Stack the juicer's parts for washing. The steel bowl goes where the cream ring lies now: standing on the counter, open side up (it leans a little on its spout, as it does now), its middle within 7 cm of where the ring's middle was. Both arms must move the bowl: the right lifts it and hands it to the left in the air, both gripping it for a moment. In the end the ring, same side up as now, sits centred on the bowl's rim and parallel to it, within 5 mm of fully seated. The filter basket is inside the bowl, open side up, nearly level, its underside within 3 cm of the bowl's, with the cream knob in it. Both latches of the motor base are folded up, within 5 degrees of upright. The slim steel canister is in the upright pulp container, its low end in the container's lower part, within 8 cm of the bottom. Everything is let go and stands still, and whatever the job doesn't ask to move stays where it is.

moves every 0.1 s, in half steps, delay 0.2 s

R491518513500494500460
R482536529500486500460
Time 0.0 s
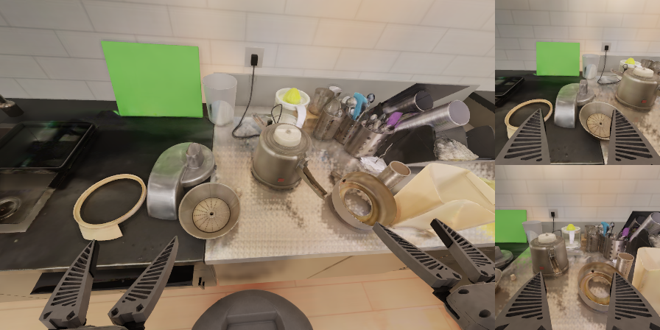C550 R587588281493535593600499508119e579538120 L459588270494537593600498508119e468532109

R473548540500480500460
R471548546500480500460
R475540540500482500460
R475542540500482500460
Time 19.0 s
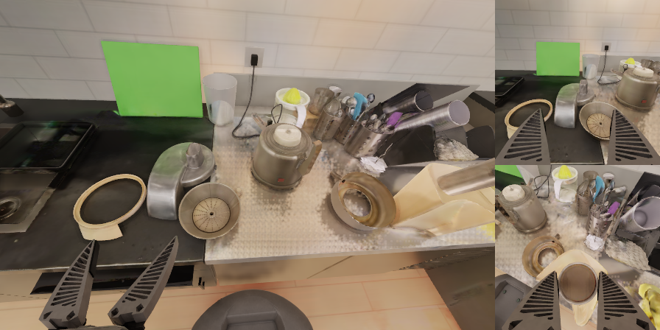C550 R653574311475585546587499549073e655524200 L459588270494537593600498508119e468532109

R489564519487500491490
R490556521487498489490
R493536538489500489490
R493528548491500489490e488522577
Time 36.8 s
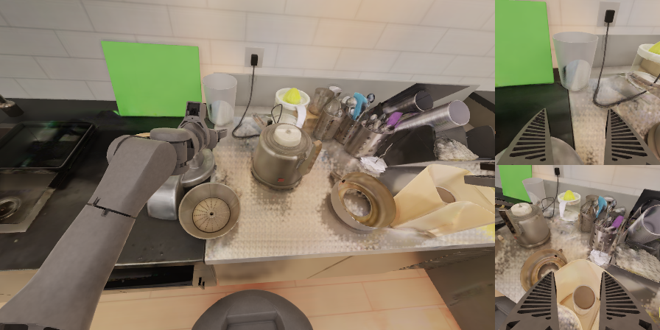C550 R647582312466570563587498549083e650543186 L475615380507554584600498493103e441564229

L541498509
L539502515502506500500
L555510520504508502500
L566512525504508502500e538498525
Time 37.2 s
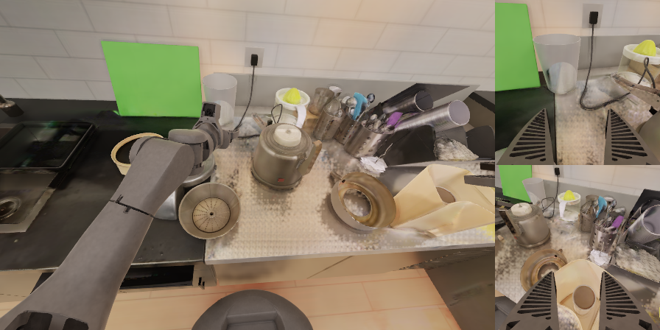C550 R647582312466570563587498549083e650543186 L487615382512552585599499486103e446563232

L548526536504504500500e542490533
L537542543
L523546544500502500500
L514522531
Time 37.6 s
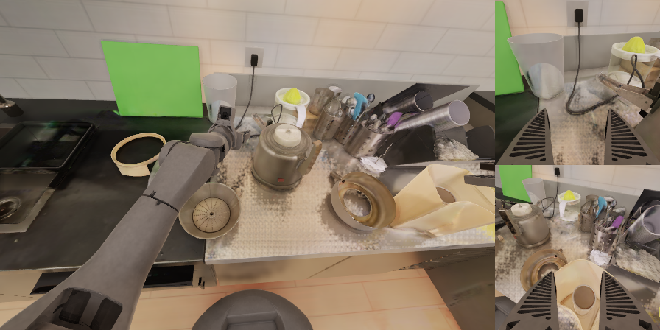C550 R647582312466570563587498549083e650543186 L497620387515550585598500483103e451562237

L510514527
L512518527
L516518525
L511510521
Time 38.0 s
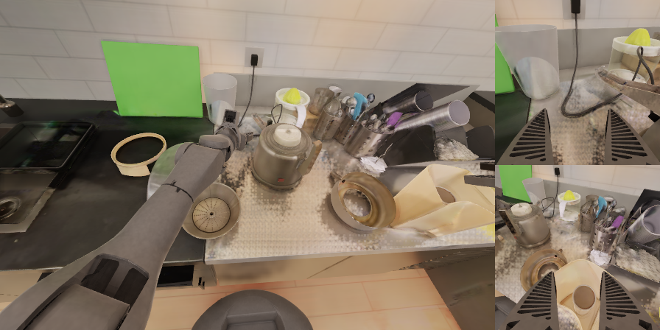C550 R647582312466570563587498549083e650543186 L500626393516550585598500482103e457556244

L513502515
L513498511
L513498509
L509500509
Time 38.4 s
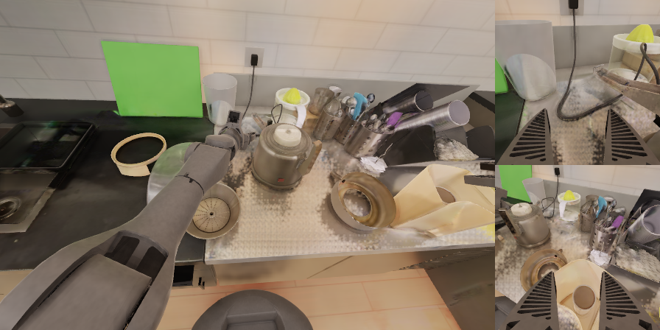C550 R647582312466570563587498549083e650543186 L503628397516550585598500482103e462551250

L510500507
L510498507
L510498507
L508498507
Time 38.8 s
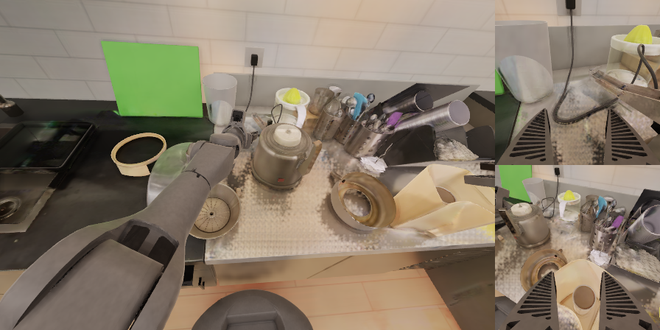C550 R647582312466570563587498549083e650543186 L506628398516550585598500482103e465548252

L504498504
hold
hold
hold
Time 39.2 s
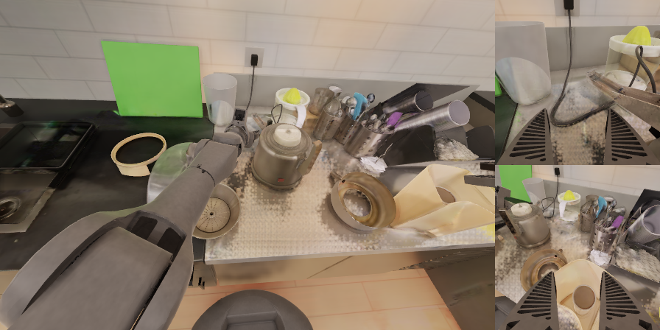C550 R647582312466570563587498549083e650543186 L507628399516550585598500482103e467546254

hold
L498484506502504500500
L497464512504506500500
L490456521504512498500
L490458525506518498500
L492444531510518499500
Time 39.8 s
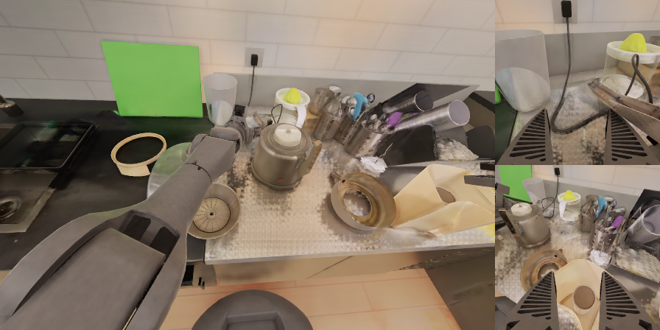C550 R647582312466570563587498549083e650543186 L507624400519549585598500478103e465545254

L494438528510518499500
L501438516508518497500
L503436510508518497500
L508442499508518497500
